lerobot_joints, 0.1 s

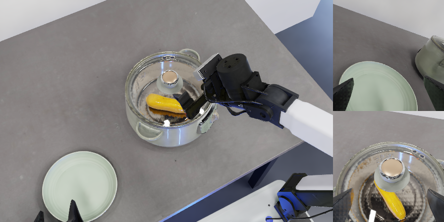R joints 22 63 52 -22 0 3, 333 -172 225, 75 31 -59, 34 -94 -5, 88. L joints -10 0 1 -12 12 -24, 221 223 134, 90 -38 -23, -25 -86 45, 88. Camera -77 96 995, 42 -21 -88, -45 -89 0
{"right_j1.pos": 21.7, "right_j2.pos": 63.2, "right_j3.pos": 52.3, "right_j4.pos": -22.4, "right_j5.pos": -0.5, "right_j6.pos": 2.7, "right_grip.pos": 100, "left_j1.pos": -10.2, "left_j2.pos": 0.0, "left_j3.pos": 0.6, "left_j4.pos": -11.9, "left_j5.pos": 12.4, "left_j6.pos": -23.9, "left_grip.pos": 100}

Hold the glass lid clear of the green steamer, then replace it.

{"right_j1.pos": 22.2, "right_j2.pos": 66.1, "right_j3.pos": 54.6, "right_j4.pos": -23.4, "right_j5.pos": 1.1, "right_j6.pos": 0.4, "right_grip.pos": 100, "left_j1.pos": -10.2, "left_j2.pos": 0.0, "left_j3.pos": 0.6, "left_j4.pos": -11.9, "left_j5.pos": 12.4, "left_j6.pos": -23.9, "left_grip.pos": 100}
